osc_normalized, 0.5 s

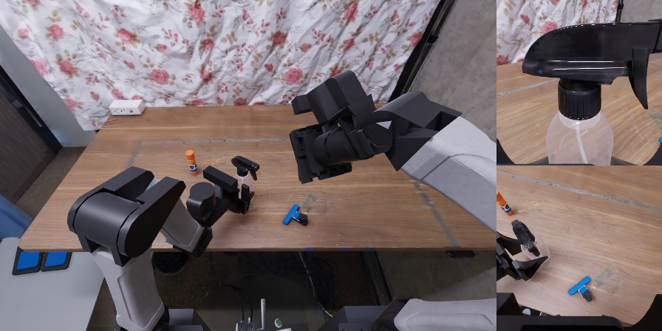R 265 -97 253, 62 15 -77, 26 -96 2, 48. L 379 60 55, 81 -57 -15, -57 -82 2, 56. Camera -66 37 637, 69 1 -73, -1 -100 -2

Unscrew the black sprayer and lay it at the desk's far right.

[-0.124, 0.354, 0.008, -0.021, 0.119, 0.171, -0.29, -0.362, -0.062, -0.023, 0.006, -0.005, -0.294, -0.08]
